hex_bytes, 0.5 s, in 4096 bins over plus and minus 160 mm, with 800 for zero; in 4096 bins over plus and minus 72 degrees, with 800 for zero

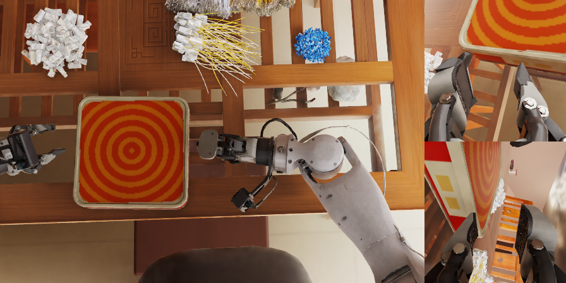R -19 1134 217, -98 17 11, -17 -98 2, 41. L -326 1144 235, 79 42 45, 29 38 -88, 41. Camera 1223, 0 98 20, 100 0 0

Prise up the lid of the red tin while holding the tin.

7FF79383E800800800AA67E7828852800800800AAD
